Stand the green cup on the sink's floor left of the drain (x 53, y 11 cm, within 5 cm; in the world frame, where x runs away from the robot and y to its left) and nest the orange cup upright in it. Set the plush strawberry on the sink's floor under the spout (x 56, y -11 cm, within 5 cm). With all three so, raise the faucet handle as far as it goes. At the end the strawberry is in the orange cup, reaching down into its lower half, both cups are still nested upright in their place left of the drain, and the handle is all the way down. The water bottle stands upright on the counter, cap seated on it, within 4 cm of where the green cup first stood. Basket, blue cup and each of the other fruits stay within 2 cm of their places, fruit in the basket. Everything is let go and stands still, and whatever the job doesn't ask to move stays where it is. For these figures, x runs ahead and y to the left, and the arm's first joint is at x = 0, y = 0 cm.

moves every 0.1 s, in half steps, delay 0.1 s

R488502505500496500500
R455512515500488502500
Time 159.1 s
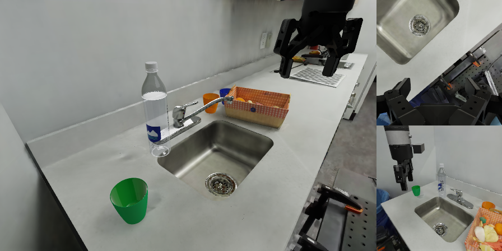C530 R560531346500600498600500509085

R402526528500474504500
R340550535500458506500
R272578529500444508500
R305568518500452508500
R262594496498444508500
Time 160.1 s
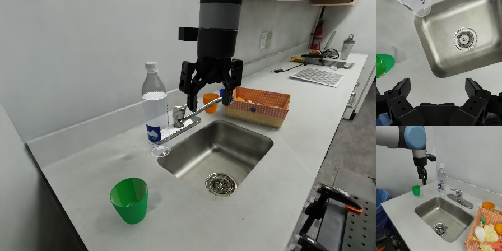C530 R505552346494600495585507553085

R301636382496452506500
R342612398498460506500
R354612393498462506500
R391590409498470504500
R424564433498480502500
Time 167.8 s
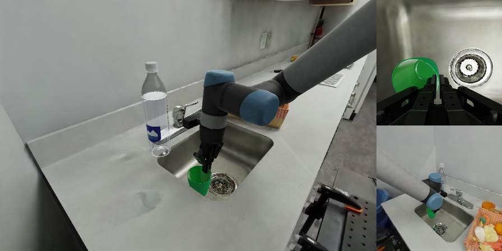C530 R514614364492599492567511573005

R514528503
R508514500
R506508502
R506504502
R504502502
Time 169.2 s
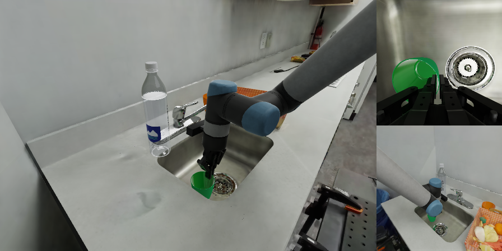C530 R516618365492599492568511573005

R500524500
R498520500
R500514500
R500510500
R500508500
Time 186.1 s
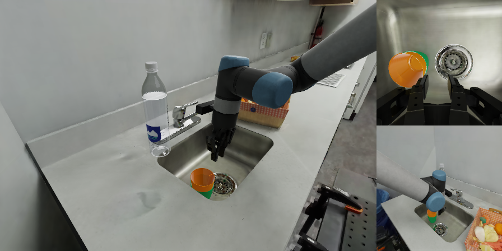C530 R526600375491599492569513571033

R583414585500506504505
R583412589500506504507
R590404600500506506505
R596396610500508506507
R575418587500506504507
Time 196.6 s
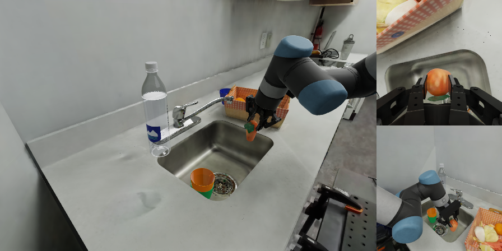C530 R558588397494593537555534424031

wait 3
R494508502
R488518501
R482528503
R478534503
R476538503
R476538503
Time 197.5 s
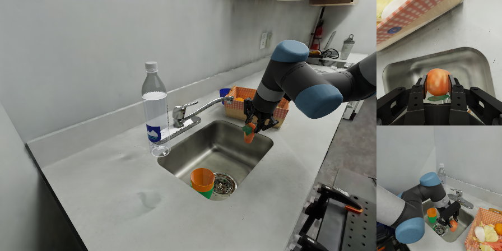C530 R557591397494593537555534424031

R476540503
R476540505
R474540504
R474538504
R474538504
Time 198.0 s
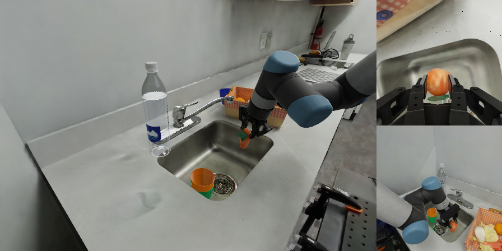C530 R553598397494593537555534424031

R474538504
R474538504
R474538504
R474540504
R474540504
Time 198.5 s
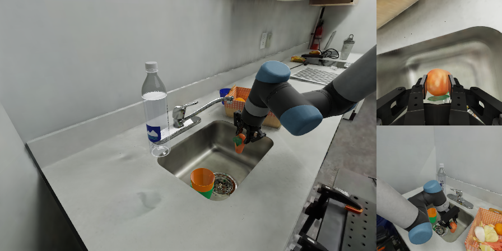C530 R549604398494593537555534424031

R474540504
R474540504
R474540504
R474538504
R474538504
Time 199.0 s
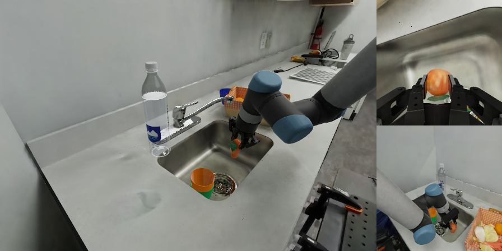C530 R545610398494593537555534424031

R474538504
R474540504
R474540504
R476540505
R478542505
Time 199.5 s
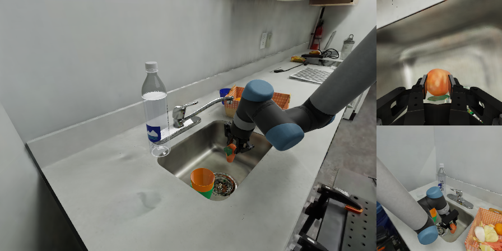C530 R542616398494593537555534424031

R482542505
R486544503
R490534503
R494526502
R496518502
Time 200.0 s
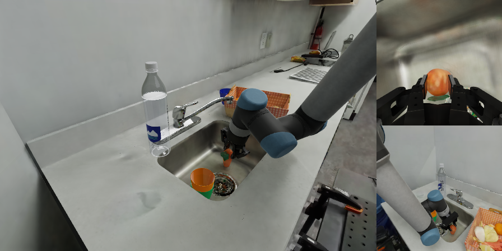C530 R539622399494593537555534424031

R496512502
R498508502
R498506502
R498504502502500500525
R498504502502500500525
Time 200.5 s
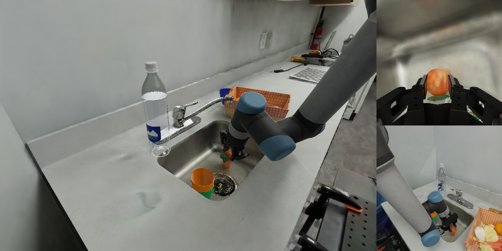C530 R539624399494593537555534424031

R498504502502500500525
R498504502500500500525
R500476492500500500523
R501450482500500500508
R488404473507496510500
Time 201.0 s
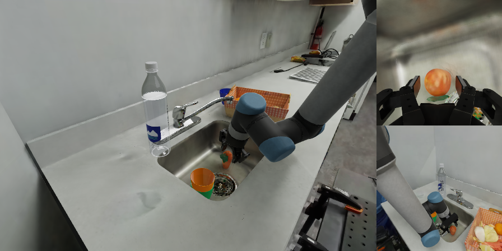C530 R539623398494593537555534424056

R476368467515490519500
R456344465522484529494
R442332467530480540494
R451368475524482533490
R445366477528480536490
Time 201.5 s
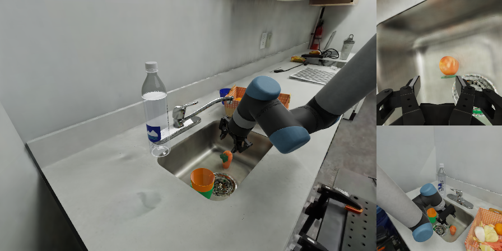C530 R534603394480587545555548431052

R441362478530478538494
R431348482534476542492
R423338483537476548494
R413334487539474550492
R432372492530480538492
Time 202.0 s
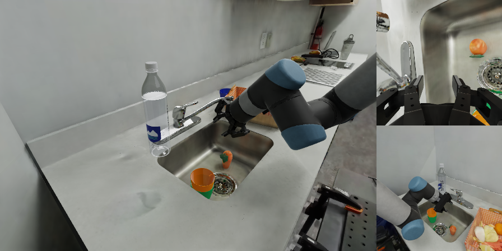C530 R524582391457572554549569447043

R428372494530480538495
R434388496526482534494
R432392498526482534500
R448418499519486525500
R464442500513492517500
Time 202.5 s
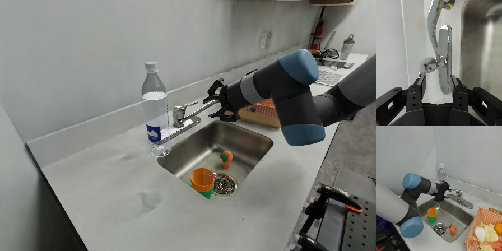C530 R513565391440555558540584462037

R480466501507496510500
R488482501504498506500
R494490500
R496494500
R498496500
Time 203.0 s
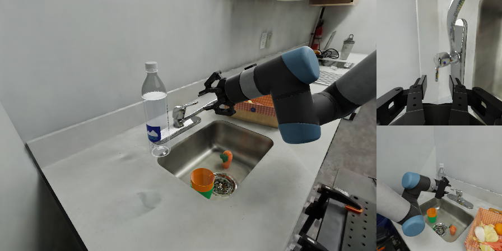C530 R511562391437550559537586466036

hold
hold
hold
hold
R494508508500500498486
R485512513500500498486
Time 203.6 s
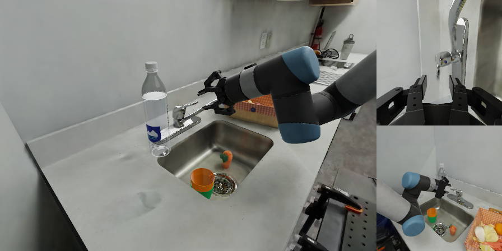C530 R511561391436550559536587466036

R479518521500500498486
R475522525
R472522526500500500494
R470524526
R475520523
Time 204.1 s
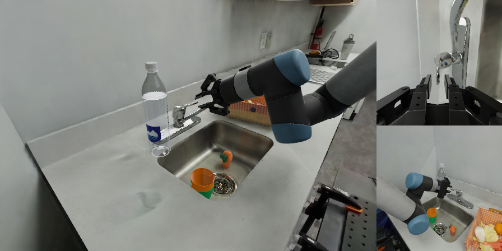C530 R508563394436550559537587466022

R479518519
R485512513500500500493
R489510509500500500493
R489498509494500492493
R487490511487500485490
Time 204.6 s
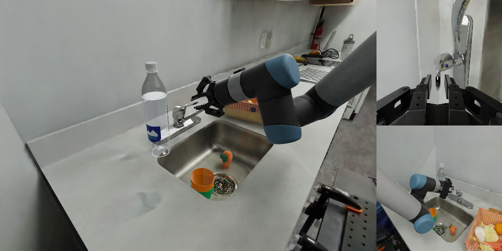C530 R505566396436550558537587466020

R481478517477500475500
R477468521472500468500
R473460524466500462500
R470458526464500458500
R473460522466500462500
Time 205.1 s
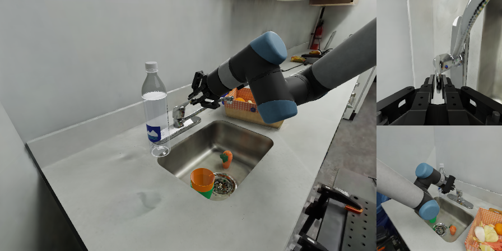C530 R502564400444564552547576456012

R477464519470500466500
R483472513479500475500
R489478509485500483500
R492484506491500489500
R496488504494500494500
